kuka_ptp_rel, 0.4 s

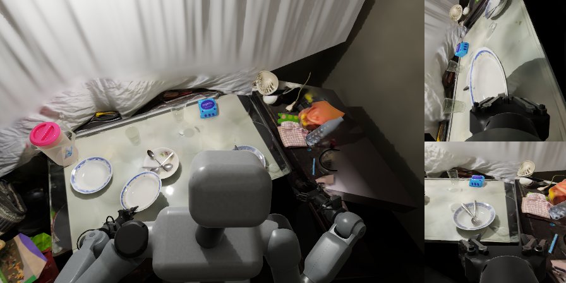R joints 84 -74 -85 117 3 -29 -79, 298 -455 227, 76 29 -58, 37 -93 2, 89. L joints 143 -48 -63 -124 30 -15 7, 226 336 133, 70 -34 -63, -70 -15 -70, 7. Camera -142 9 1372, 51 -3 -86, -2 -100 3

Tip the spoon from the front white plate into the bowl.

L: PTP_REL {A1 -0.20, A2 -1.28, A3 0.85, A4 2.54, A5 3.84, A6 -0.79, A7 -3.38}
L: GRIP(0.0)
